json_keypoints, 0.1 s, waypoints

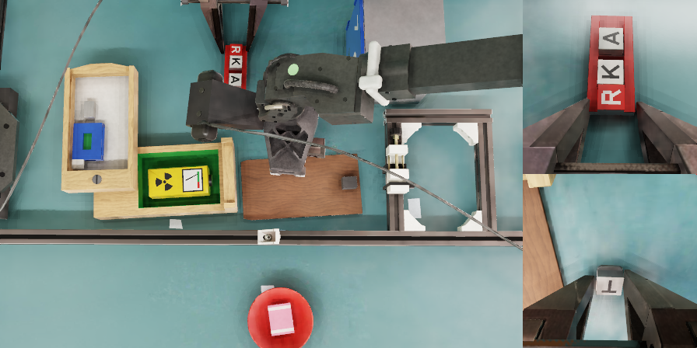R 42 -25 16, 0 -10 -99, 100 -8 1, 19. L 174 65 13, -79 0 -61, 1 100 -1, 32. Camera -162 14 804, 18 1 -98, 1 -100 -1
{"right": {"points": [42.0, -12.3, 135.3, 22.5, -23.1, 15.9, 61.0, -26.1, 16.1]}, "left": {"points": [269.6, 64.4, 86.2, 174.5, 90.7, 13.1, 174.2, 38.4, 13.4]}}

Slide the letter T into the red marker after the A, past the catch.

{"right": {"points": [42.1, -11.7, 135.1, 31.7, -23.8, 15.7, 51.6, -25.6, 15.8]}, "left": {"points": [269.5, 64.8, 82.1, 174.3, 75.1, 9.1, 174.3, 55.1, 9.1]}}
